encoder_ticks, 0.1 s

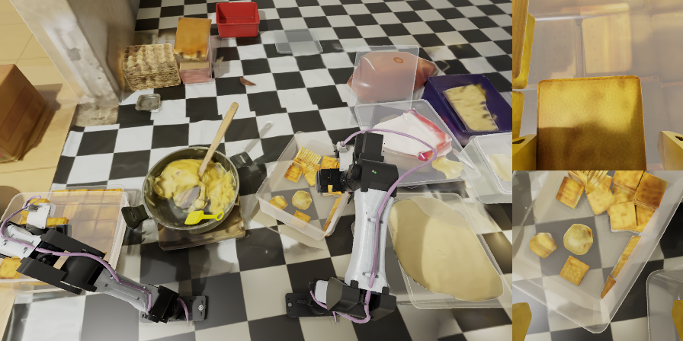R joints -13 78 98 -82 -6 -12, 282 -280 305, 47 -1 -88, 0 -100 2, 94. L joints 69 116 93 -47 29 64, 235 631 110, 56 11 -82, 3 -99 -11, 74. Camera -108 -17 967, 55 -3 -83, -3 -100 1
1897,2937,3163,1111,1985,1909,94,2838,3368,3105,1511,2378,2781,74

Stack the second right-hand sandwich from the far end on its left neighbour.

1897,2937,3163,1111,1985,1909,94,2838,3367,3100,1526,2380,2782,74
